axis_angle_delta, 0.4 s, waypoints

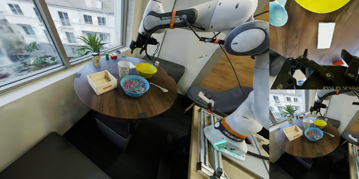R 792 -135 116, 27 -4 -96, 46 89 9, 88. Camera 410 529 374, 33 -67 -66, -83 -54 13

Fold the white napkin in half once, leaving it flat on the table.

position: -1.0 0.2 0.6; rotation: 0.03 0.97 -0.25 0.3
